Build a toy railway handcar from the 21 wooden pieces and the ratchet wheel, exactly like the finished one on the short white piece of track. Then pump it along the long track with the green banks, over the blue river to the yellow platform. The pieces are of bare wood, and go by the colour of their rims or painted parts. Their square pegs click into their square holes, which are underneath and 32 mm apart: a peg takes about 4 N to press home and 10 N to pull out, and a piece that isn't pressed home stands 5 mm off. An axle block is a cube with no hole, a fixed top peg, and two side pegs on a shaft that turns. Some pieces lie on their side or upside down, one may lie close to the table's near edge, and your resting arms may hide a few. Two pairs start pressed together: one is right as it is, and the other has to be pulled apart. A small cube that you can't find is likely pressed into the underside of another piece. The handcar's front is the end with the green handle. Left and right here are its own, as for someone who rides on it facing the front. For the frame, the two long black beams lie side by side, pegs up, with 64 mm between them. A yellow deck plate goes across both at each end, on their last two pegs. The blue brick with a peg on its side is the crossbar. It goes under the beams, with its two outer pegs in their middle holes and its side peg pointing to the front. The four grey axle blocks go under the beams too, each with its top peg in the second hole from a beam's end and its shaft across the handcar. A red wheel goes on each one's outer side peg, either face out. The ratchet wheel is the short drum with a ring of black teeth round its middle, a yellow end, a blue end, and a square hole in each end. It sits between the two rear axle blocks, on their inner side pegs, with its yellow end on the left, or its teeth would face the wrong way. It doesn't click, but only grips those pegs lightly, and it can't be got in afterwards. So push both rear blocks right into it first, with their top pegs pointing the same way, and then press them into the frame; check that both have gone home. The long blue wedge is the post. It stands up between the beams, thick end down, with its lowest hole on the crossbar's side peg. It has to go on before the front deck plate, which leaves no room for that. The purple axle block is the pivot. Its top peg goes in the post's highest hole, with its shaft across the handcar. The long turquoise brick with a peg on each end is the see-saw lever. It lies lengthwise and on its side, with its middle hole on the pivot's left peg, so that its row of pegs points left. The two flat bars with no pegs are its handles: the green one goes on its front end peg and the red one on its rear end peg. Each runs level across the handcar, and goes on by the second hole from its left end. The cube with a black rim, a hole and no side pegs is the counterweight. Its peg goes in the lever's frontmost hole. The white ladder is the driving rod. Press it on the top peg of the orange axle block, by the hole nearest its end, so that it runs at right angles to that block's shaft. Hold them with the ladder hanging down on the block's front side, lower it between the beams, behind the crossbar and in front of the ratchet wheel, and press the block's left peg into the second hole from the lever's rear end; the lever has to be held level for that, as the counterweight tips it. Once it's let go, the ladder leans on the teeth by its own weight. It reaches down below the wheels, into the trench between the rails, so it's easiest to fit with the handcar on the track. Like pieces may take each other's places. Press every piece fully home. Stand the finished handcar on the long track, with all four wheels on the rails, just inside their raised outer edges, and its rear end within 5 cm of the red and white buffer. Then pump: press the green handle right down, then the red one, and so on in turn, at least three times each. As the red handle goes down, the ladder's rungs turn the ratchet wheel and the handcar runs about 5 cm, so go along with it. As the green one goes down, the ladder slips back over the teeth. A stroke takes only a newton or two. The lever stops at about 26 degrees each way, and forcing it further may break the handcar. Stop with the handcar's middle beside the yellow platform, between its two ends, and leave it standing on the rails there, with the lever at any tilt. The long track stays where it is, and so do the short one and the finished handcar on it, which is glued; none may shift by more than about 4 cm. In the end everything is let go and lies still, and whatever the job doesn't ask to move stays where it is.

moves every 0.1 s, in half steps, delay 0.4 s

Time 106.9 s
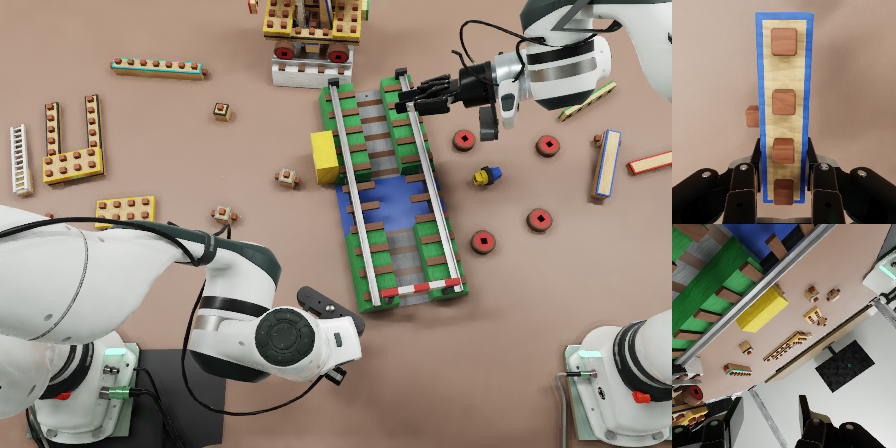C569 R531705394407536500479445419050e627601313 L491742273504600500585496448032e403596284

L520532486
L520528484
L522526484
L522524482
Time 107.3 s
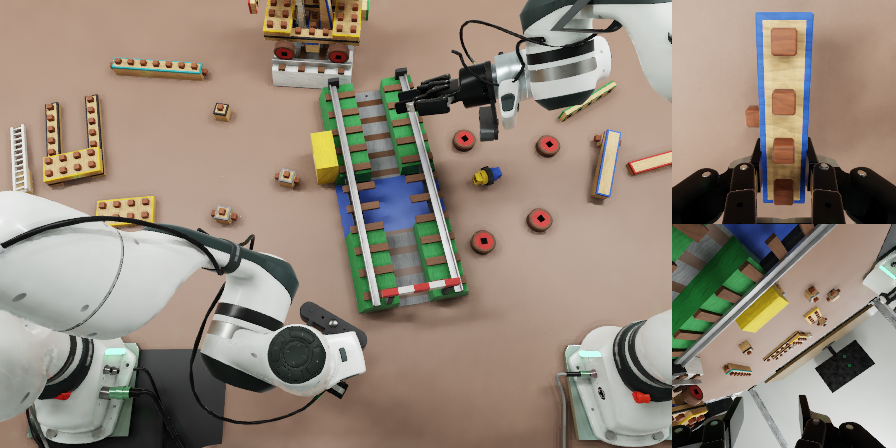C569 R531705394407536500479445419050e627601313 L491747269501600499586499449032e409598288

L524526482500498498490
L522522484
L524516484
L524512486
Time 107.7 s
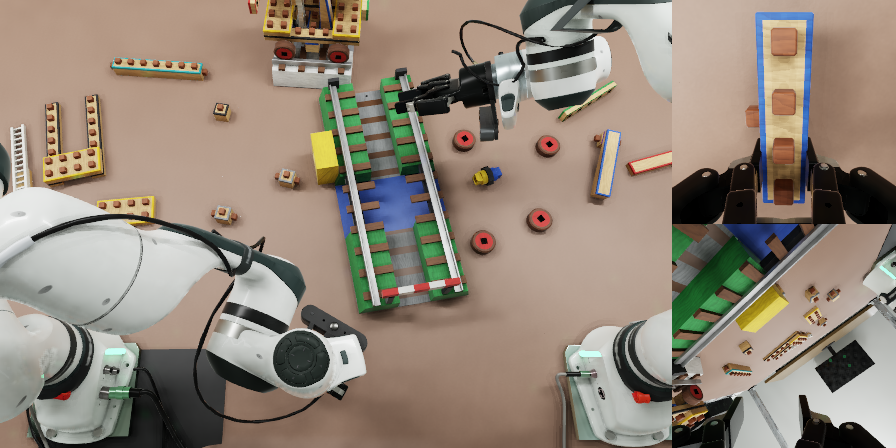C569 R531705394407536500479445419050e627601313 L490750269499600499586500450032e412600290

L522508488
L522506490
L522506490
L518506490
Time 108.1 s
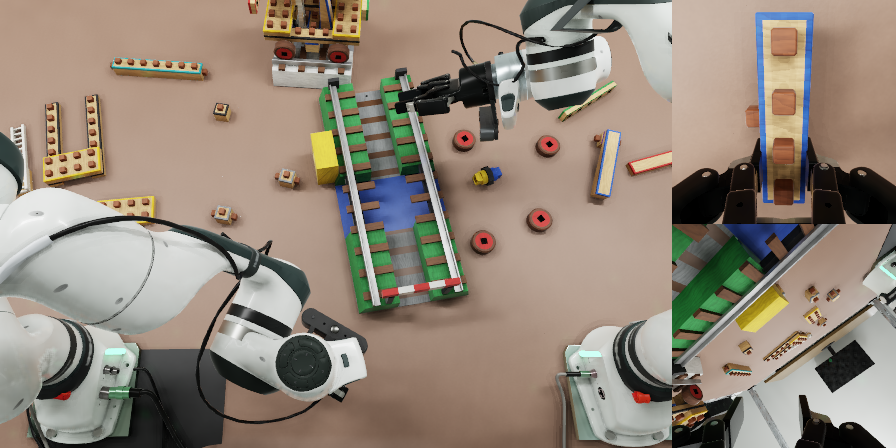C569 R530705393407536500479446419050e627601313 L490752268499600500587501450032e414601291

L514506492
L506506494
hold
hold
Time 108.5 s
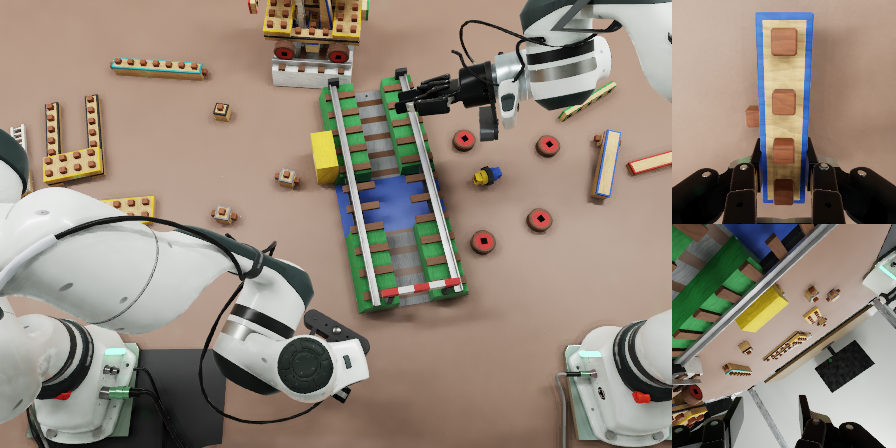C569 R530705393407536500479446419050e627601313 L492753267500600500587500450032e415602291

L498496502
L498496502
L498496502
L498496502
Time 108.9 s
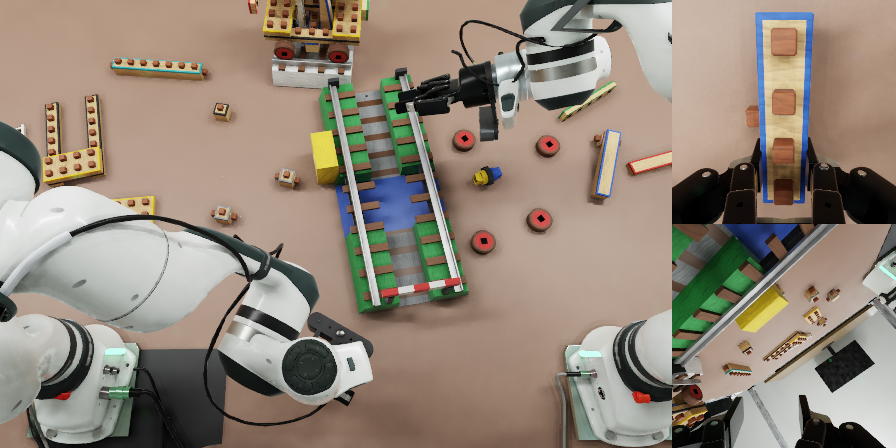C569 R530705393407536500479446419050e627601313 L493754266500600499587500450032e417603292

L498496502
L498496502
L498496502
L498496502
L500498506
L502502508504500498490
L502508508
L500514506
L500514502
L498518498
L498520498
L498522496
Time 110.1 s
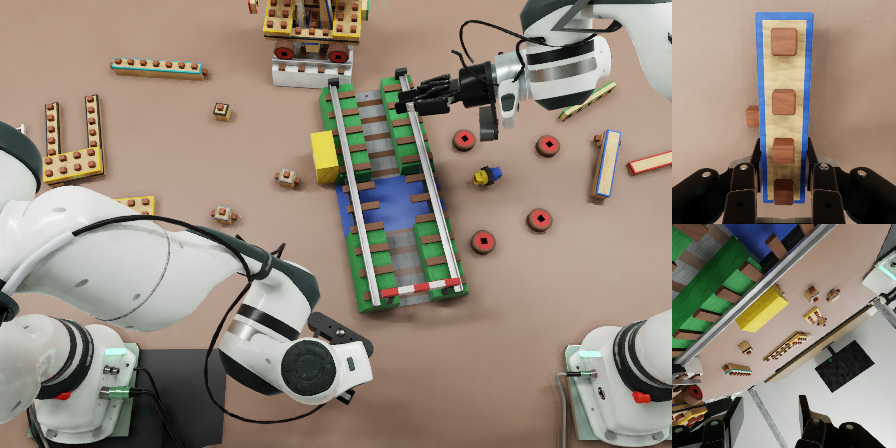C569 R530705393407536500479446419050e627601313 L494754267501600500587500450032e417603292

L498522496
L498520494
L498518494
L498516494
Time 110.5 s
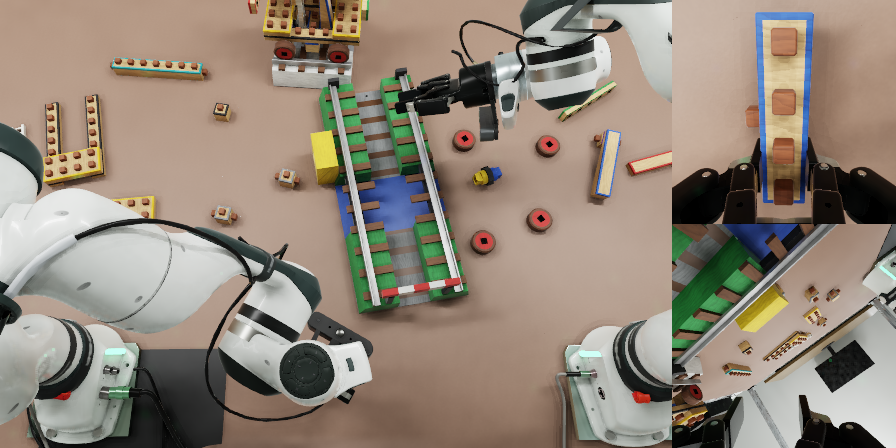C569 R530705393407536500479446419050e627601313 L494755268502600502587500450032e417604291

L498514494
L500514494
L500510496
L502506498
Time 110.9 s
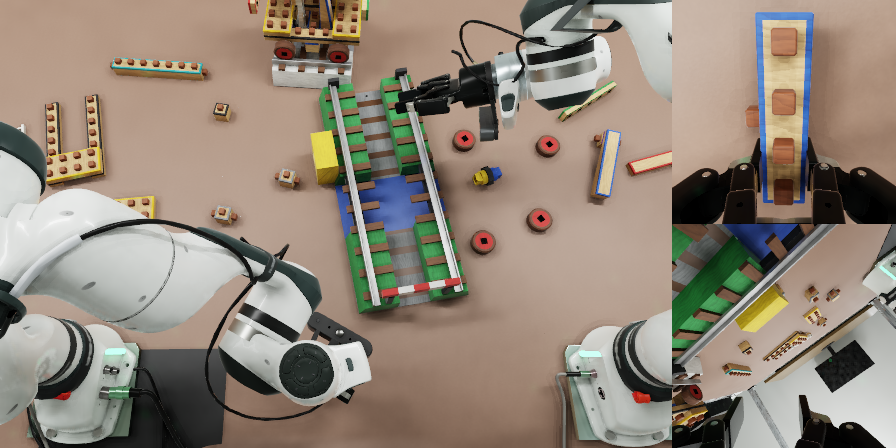C569 R530705393407536500479446419050e627601313 L494756268501600502587500450032e418604292

L504500500
L504500500
hold
hold
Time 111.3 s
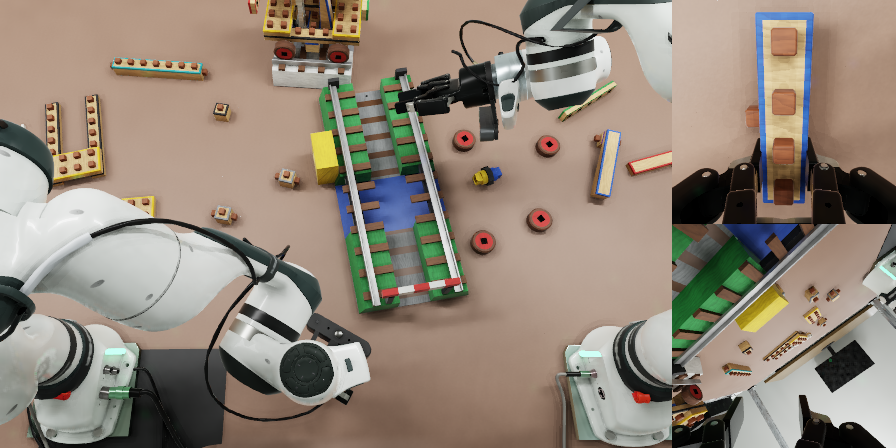C569 R530705393407536500479446419050e627601313 L493758267501600501587500450032e419605292

hold
hold
hold
L498468502
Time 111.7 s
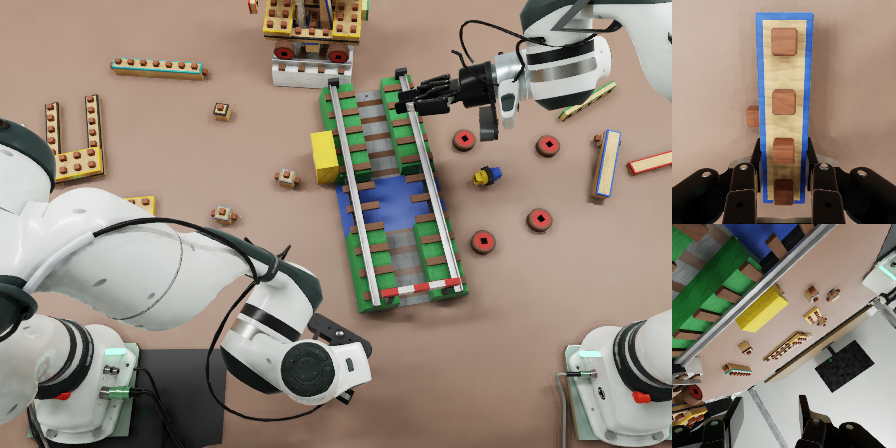C569 R530705393407536500479446419050e627601313 L493758267501600501587499450032e419605293

L496438502
L482428526500494500490
L466422558502488500490
L452432580504486500490
L436448596506484502490
L424464598506484502490
L420472598506482502490
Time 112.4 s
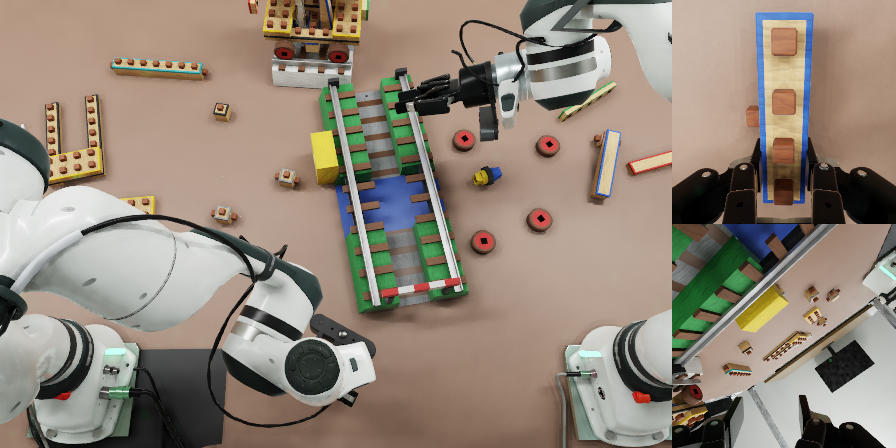C569 R530705393407536500479446419050e627601313 L495753266501600498588498453032e417604292

L432476576506486502490
L436476576506484500490
L438476578506484500490
L436476588504482498490
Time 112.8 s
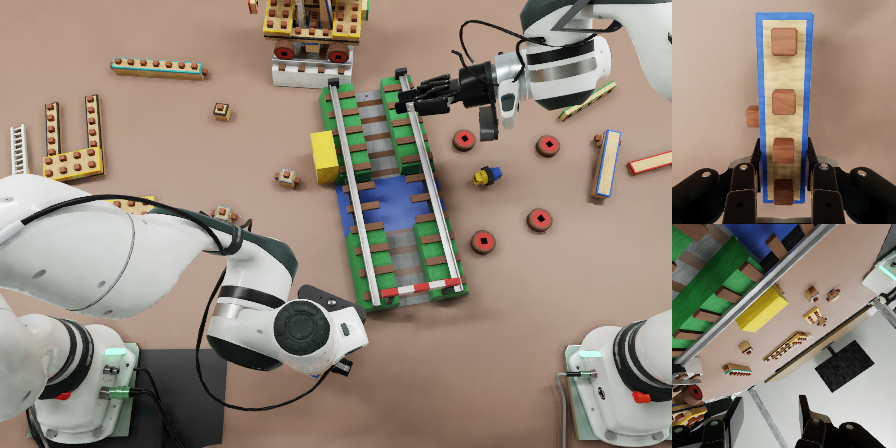C569 R530705393407536500479446419050e627601313 L491748278501600498592498461032e409599291

L442478574506486498490
L440478582506484498490
L438478584506482498490
L434476592506480498490
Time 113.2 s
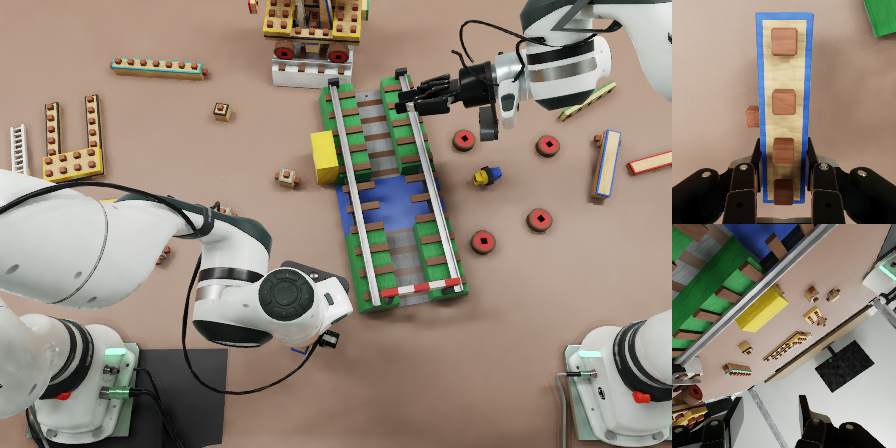C569 R530705393407536500479446419050e627601313 L485747288500600498595499470032e404597289

L442478578506486498490
L440478580506484498490
L438478580504482498490
L434476588504480500490
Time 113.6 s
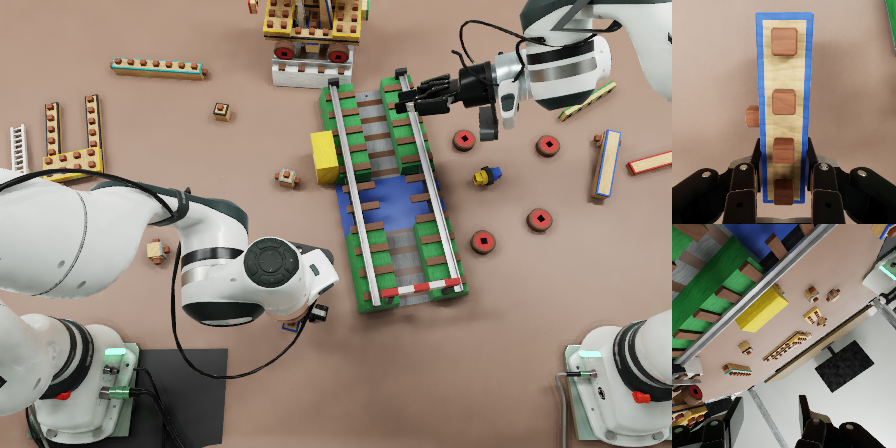C569 R530705393407536500479446419050e627601313 L480745299500600498598499479032e400595287

L440478574504486500490
L438478576504484500490
L436478574504482500490
L432476582504480502490
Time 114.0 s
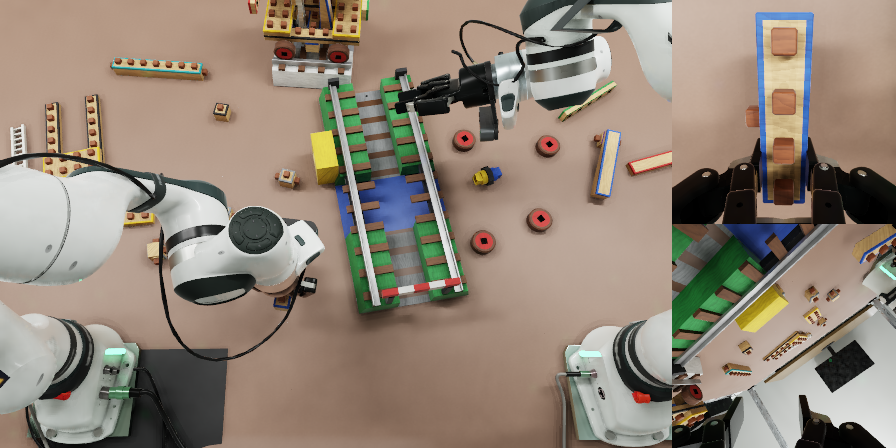C569 R530705393407536500479446419050e627601313 L475744310501600498599499488032e397594286

L438478566504486502490
L436476568502484502490
L436476570502484502490
L432474580502480502490
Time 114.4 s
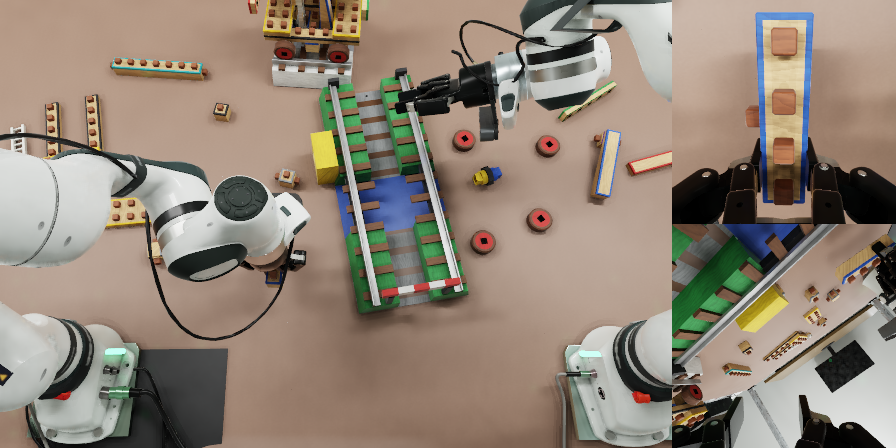C569 R530705393407536500479446419050e627601313 L470743321501600499600499497032e395594287

L442474564502486502490
L444474566502484502490
L446472570502484502490
L442470580502482502490
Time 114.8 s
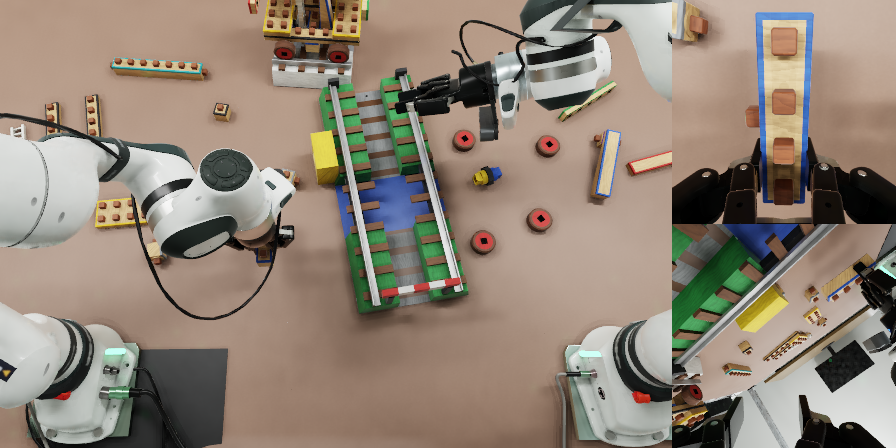C569 R530705393407536500479446419050e627601313 L464743332501600500600499507032e393594288

L450474566502486502490
L448474568500486502490
L446476570500486502490
L444478578500484502490
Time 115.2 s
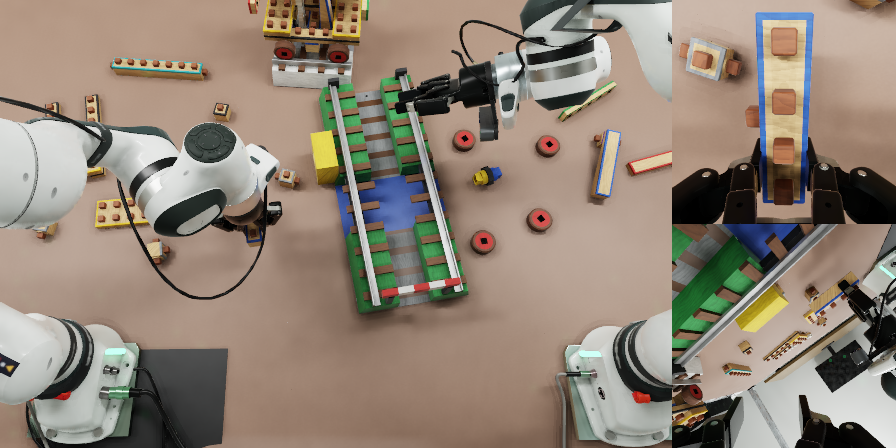C569 R530705394407536500479445419050e627601313 L458741342501600500599499517032e392593290

L452482564500488502490
L452484566500486502490
L454488568498486502490
L452488578498482502490
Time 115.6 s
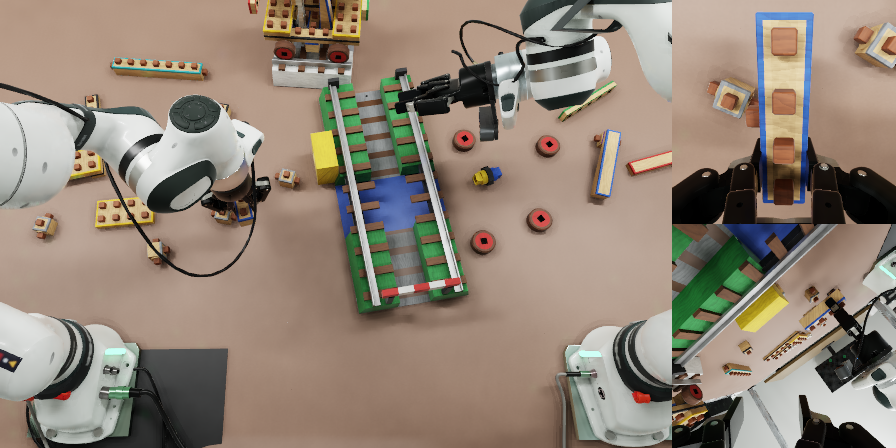C569 R530705394407536500479445419050e627601313 L452739353501600501596499526032e390594292

L460492564496486502490
L460500568496484502490
L460504570496482502490
L456508580496480502490
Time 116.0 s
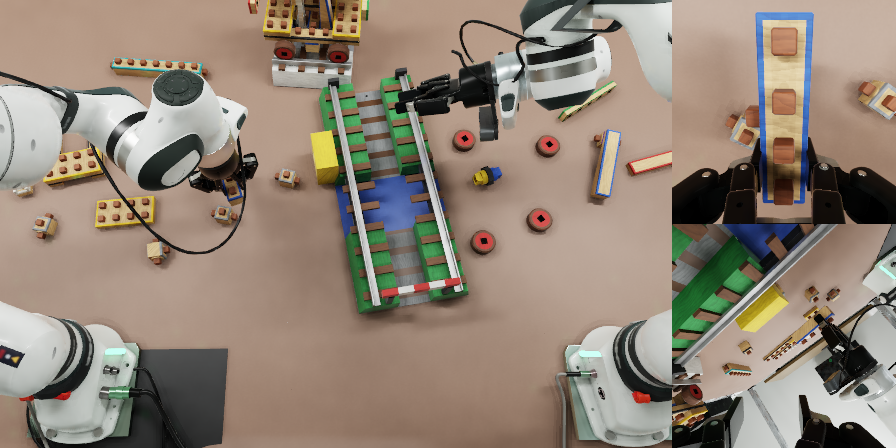C569 R530705394407536500479445419050e627601313 L446737364501600502594498534032e389594294

L464506562496484502490
L472532548496486500490
L480550532498490500490
L486562524498492500490
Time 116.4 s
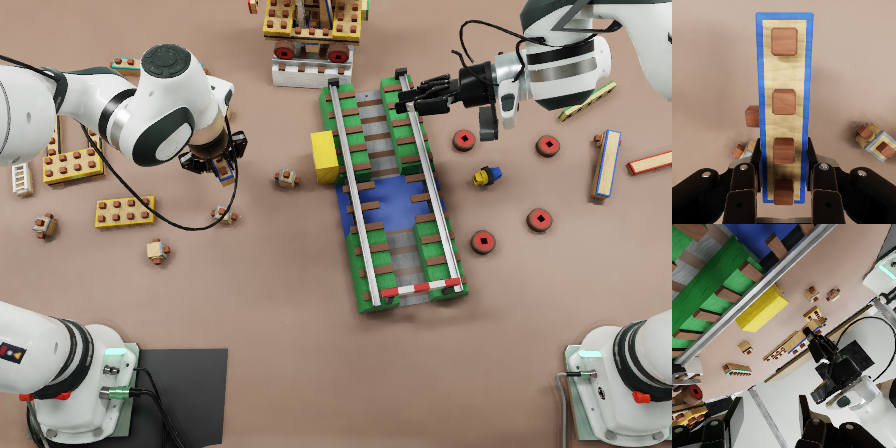C569 R530705394407536500479445419050e627601313 L441736374501600502591499542032e388595298

L490560522498494500490
L494552516
L498542514
L498532510
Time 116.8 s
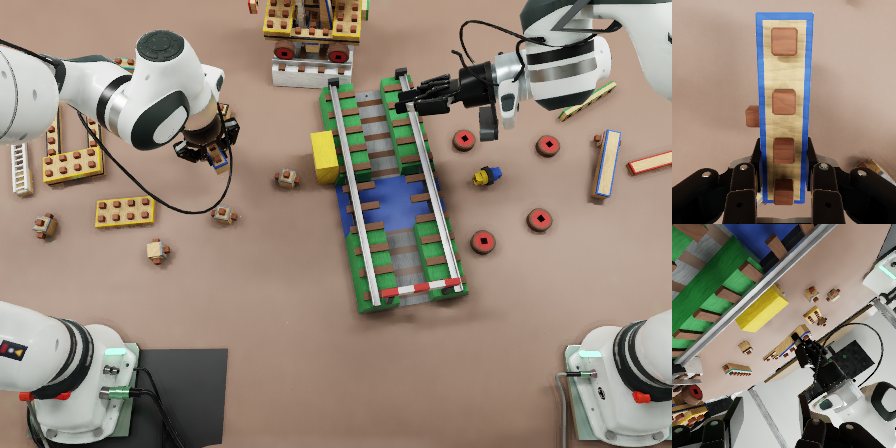C569 R530705393407536500479445419050e627601313 L436741382500600501588500548032e389597306

L500522506
L498516506
L498514504
L498512504
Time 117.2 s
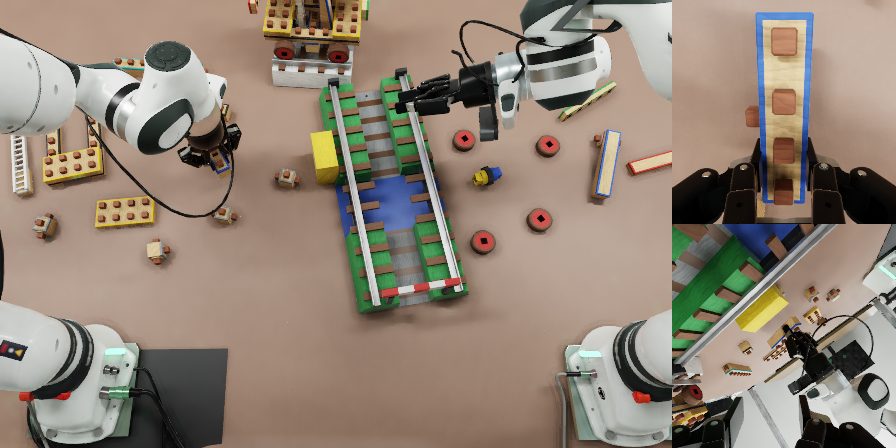C569 R530705393407536500479445419050e627601313 L435749383499600500587501549032e390601313

L500514504
L500510504
L500506504
hold
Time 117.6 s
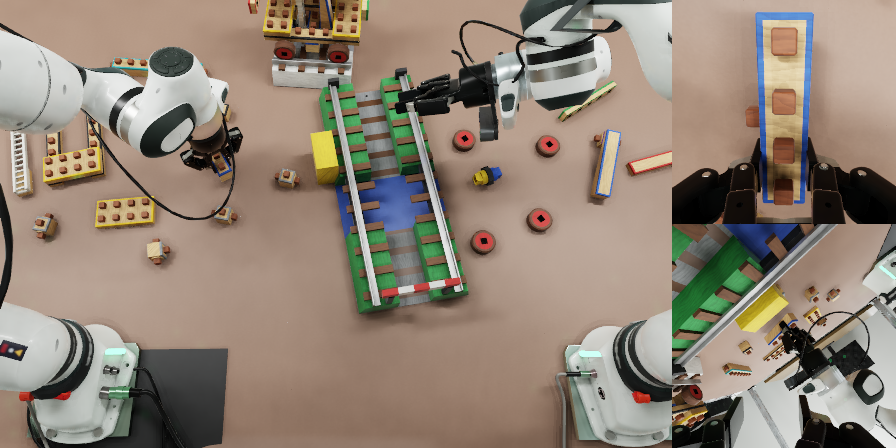C569 R530705393407536500479445419050e627601313 L435753384500600499587501550032e391602316

L500496504
L500494502
L500494502
L500494502
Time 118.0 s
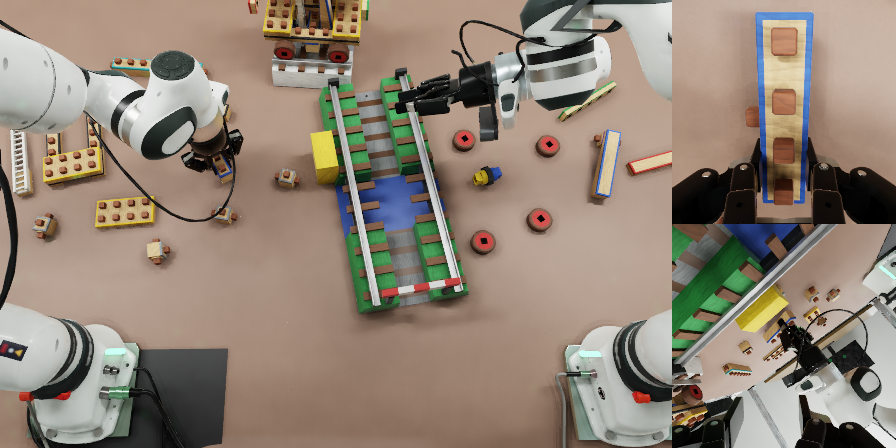C569 R530705393407536500479445419050e627601313 L435755384500600499587501550032e391603318

L500496500
L498496500
L498496498
L498496498
L498496498
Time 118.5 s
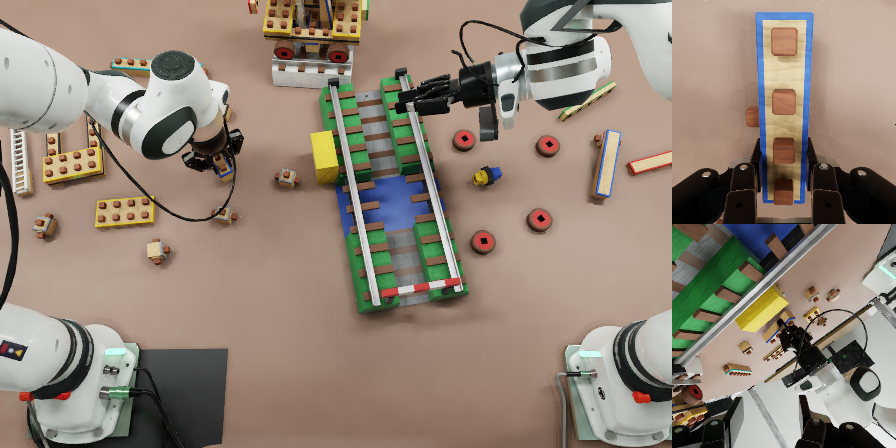C569 R530705393407536500479445419050e627601313 L435755384500600500587500550032e391604318

L498496498
L498496498
L500498498502498500490
L500500496502496502490
L500506496
L498512494
L498514496
L498518496
L498520496
L498520494
L500520494
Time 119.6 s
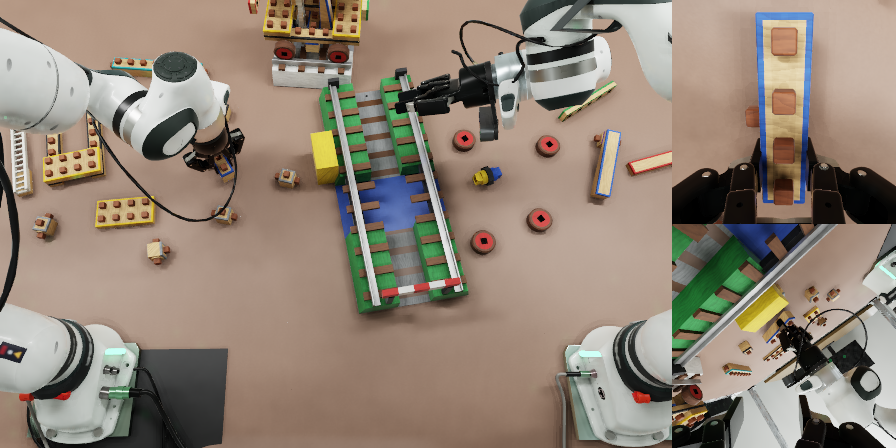C569 R530705393407536500479445419050e627601313 L436755384499600501586500551032e392604318

L500520496
L500518496
L500518496
L500518496
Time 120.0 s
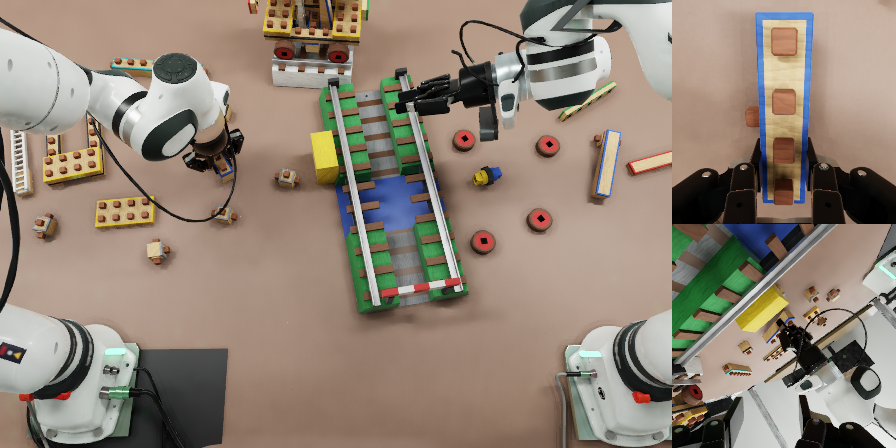C569 R530705393407536500479445419050e627601313 L435756384499600501586500552032e392604318

L500516496
L500512498
L500506500
hold
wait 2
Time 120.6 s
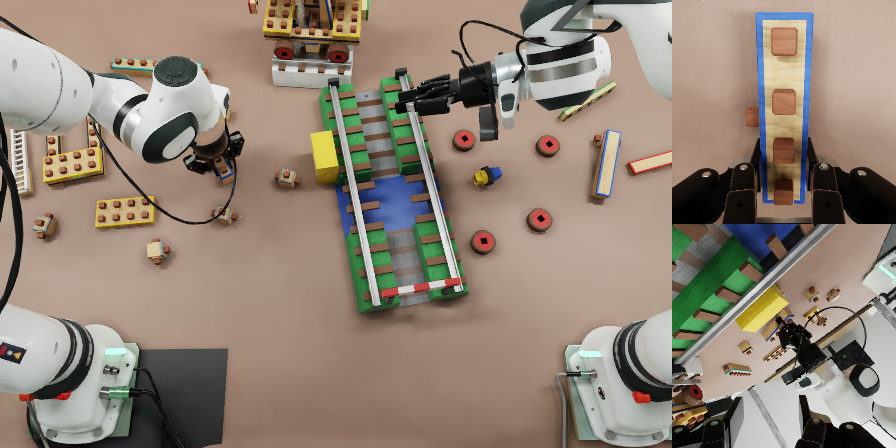C569 R530705393407536500479445419050e627601313 L435758384499600501586500552032e392604319

L500498502500500500517
L500498502500500500517
L500498502500500500517
L500498502500500500510
hold
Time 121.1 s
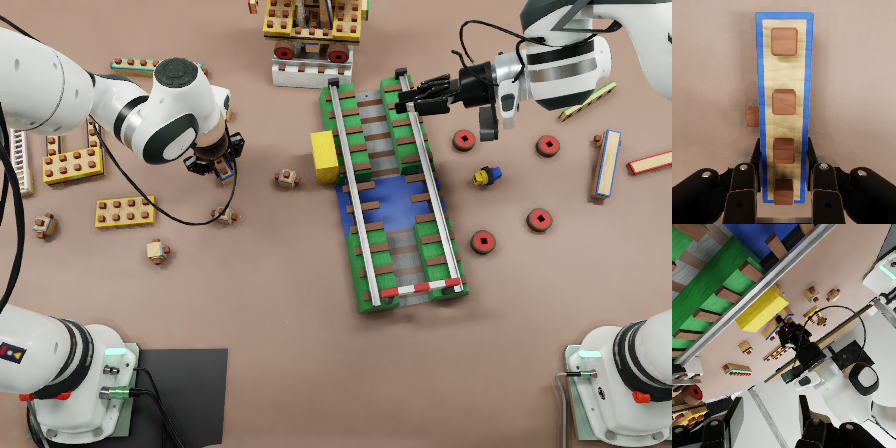C569 R530705393407536500479445419050e627601313 L435758384499600501586500552032e392605319

hold
hold
hold
hold
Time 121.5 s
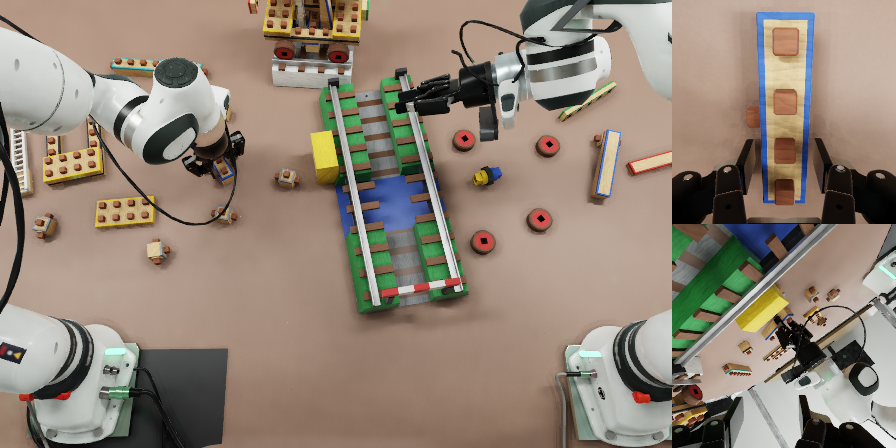C569 R530705393407536500479445419050e627601313 L435758384499600501586500552049e392604319

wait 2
L498472498
L498442496
L474424500500502500500
L448410502498506500500
L422424504498510498500
L404448500496512498500
L396472494496512498500
L424486484496510498500
L428492486496510498506
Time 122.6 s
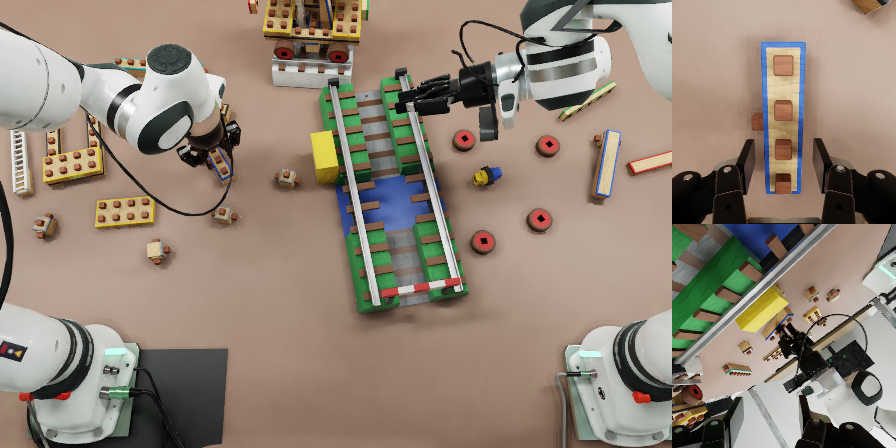C569 R530705393407536500479445419050e627601313 L433751387499600502586500551049e390602316

L428490490496510498506
L416486496498512496506
L430484494498510496500
L426484494498510496500
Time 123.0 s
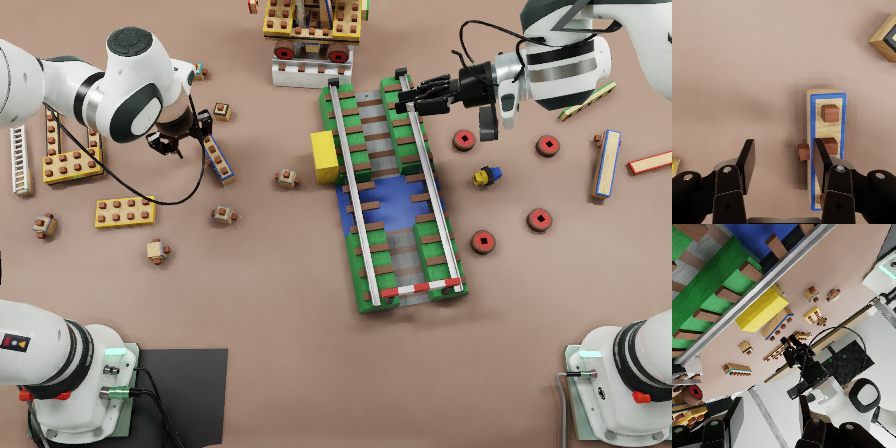C569 R530705393407536500479445419050e627601313 L418747390498600501588501547049e385599312

L424484494500510496500
L416484496498512496500
L434484492500510498500
L432484494500510498500
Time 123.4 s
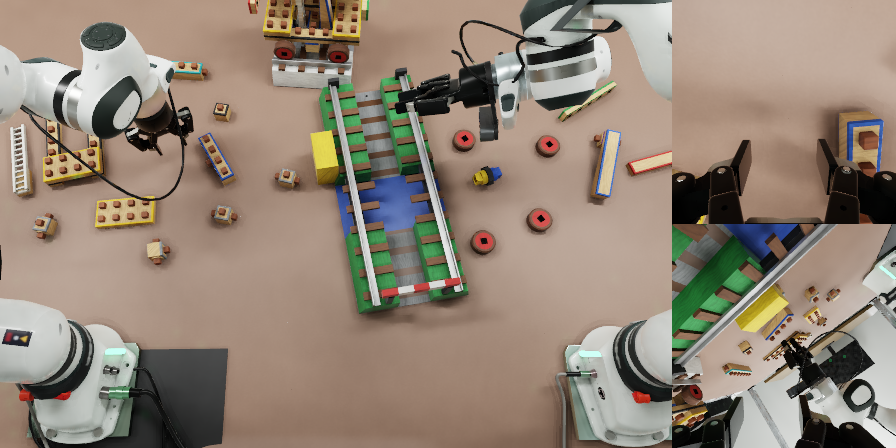C569 R530705393407536500479445419050e627601313 L407747393499600500591501542055e382599312

L430484496498512496500
L420484498498512496500
L436484496498510496500
L432484500498510496500
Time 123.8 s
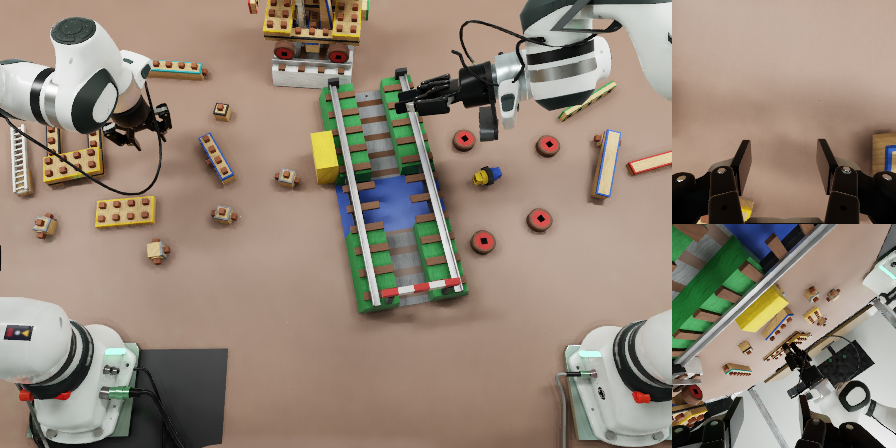C569 R530705393407536500479445419050e627601313 L395747395499600500592501539055e379599312

L432484504498510496500
L424482510498512496500
L440484506498510496500
L438486508498510496500
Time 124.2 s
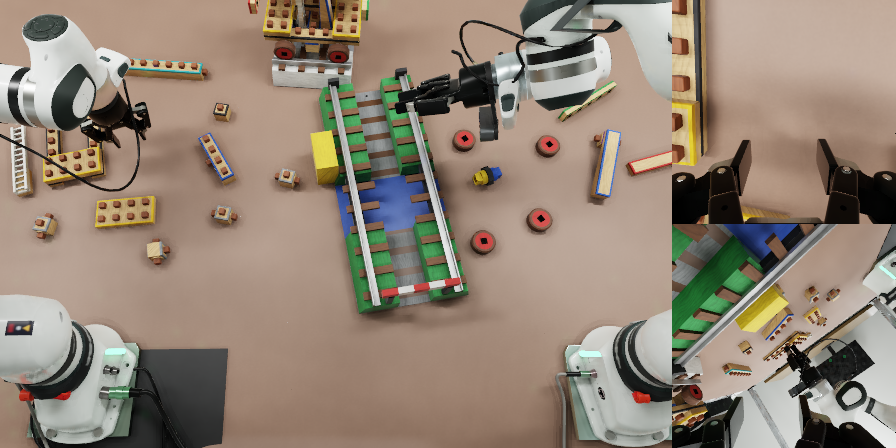C569 R530705393407536500479445419050e627601313 L383747396498600500594501534055e376599312

L442490508498510494500
L442492510496510494500
L446496510496510494500
L462500508496508494500
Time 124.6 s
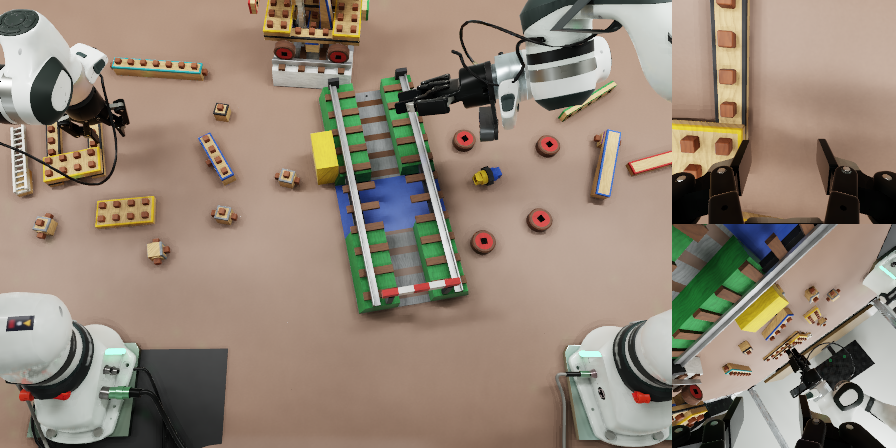C569 R530705393407536500479445419050e627601313 L372745399498600501595502530055e374599312

L478514506496506494500
L492524504496504494500
L498530504496504494500
L500530504498504494500
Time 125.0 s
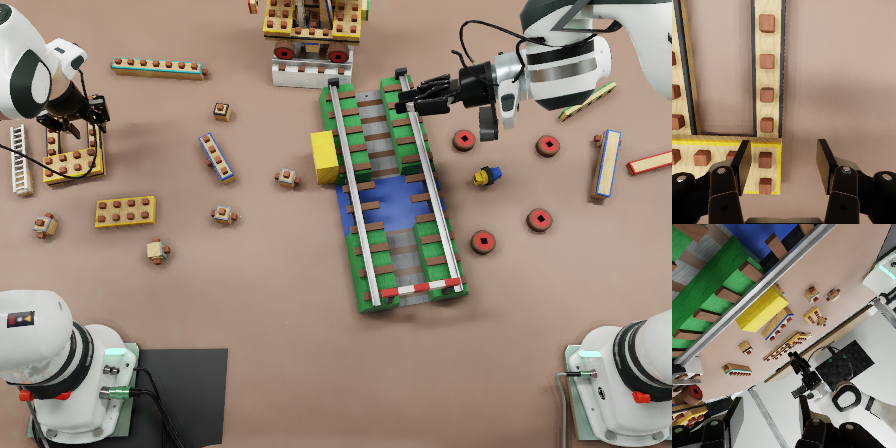C569 R530705393407536500479445419050e627601313 L362744400498600501597502526055e371599312

L498528506500504494500
L496526508
L496524508
L496522508
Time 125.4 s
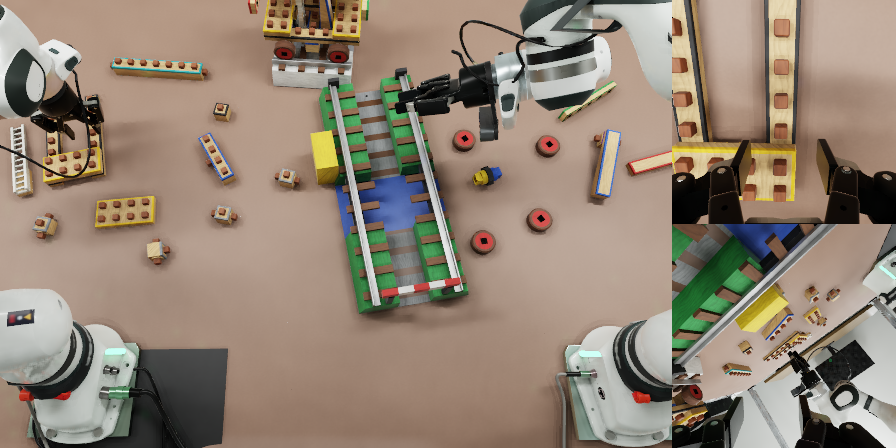C569 R530705393407536500479445419050e627601313 L359746400498600499597502525055e370600314

L500516508
L502512508
L504508506
L504504506
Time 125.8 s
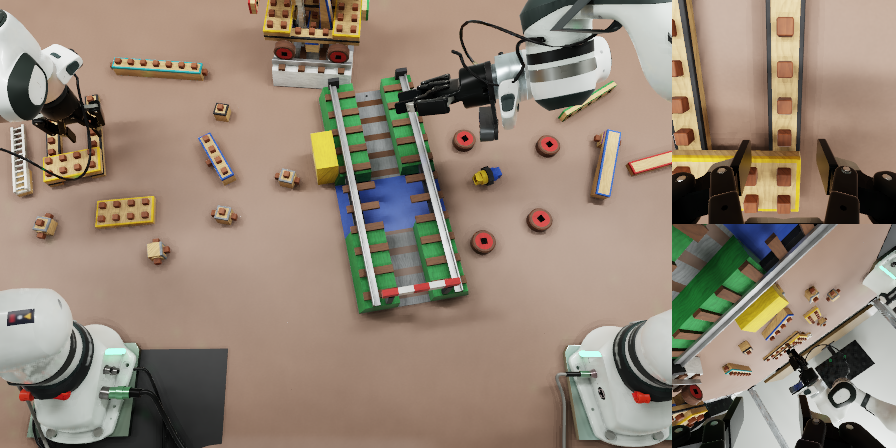C569 R530705393407536500479445419050e627601313 L358749400499600499597502524055e369601316

L504504506
L504504506
L504504504
L502504502
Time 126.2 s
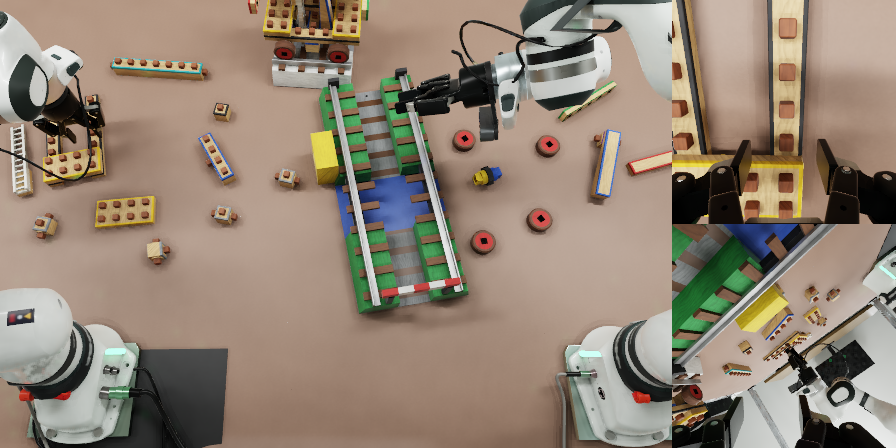C569 R530705393407536500479445419050e627601313 L357750401499600499597501524055e369602317

L502504502
hold
hold
hold
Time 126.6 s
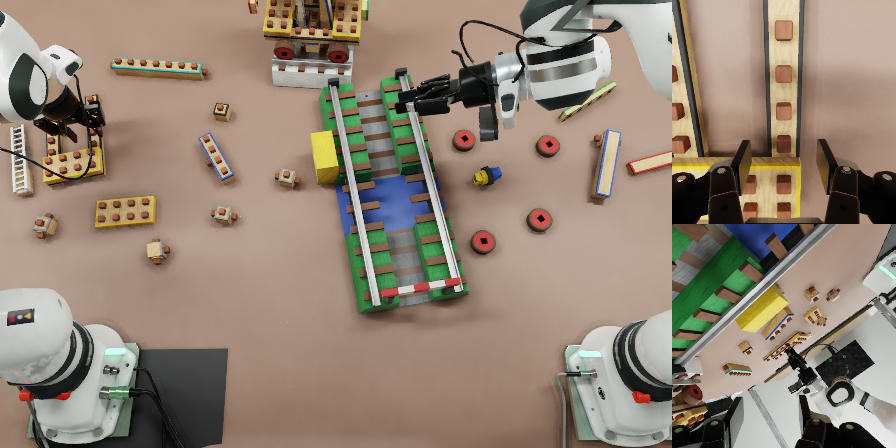C569 R530705393407536500479445419050e627601313 L358750401501600499597500523055e369602318

hold
hold
L500512498
L500524498
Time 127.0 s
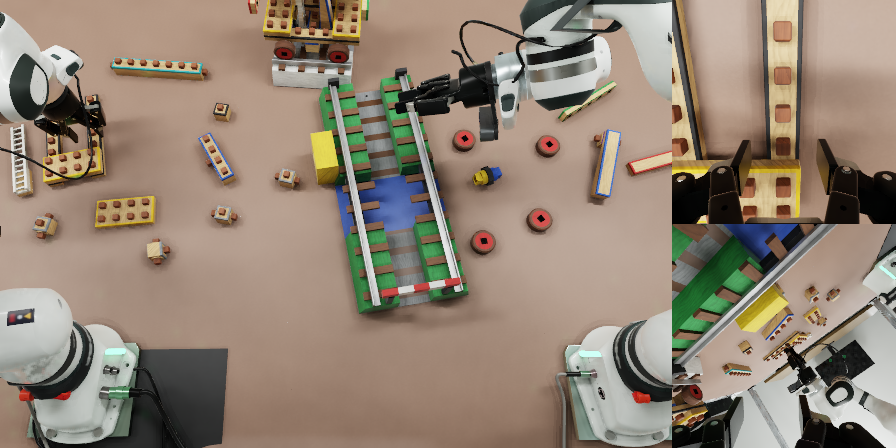C569 R530705393407536500479445419050e627601313 L358751401501600499597499523055e369603318

L502532498
L500530496
L500528498
L500522498
L500520500
L498516500
L498514500
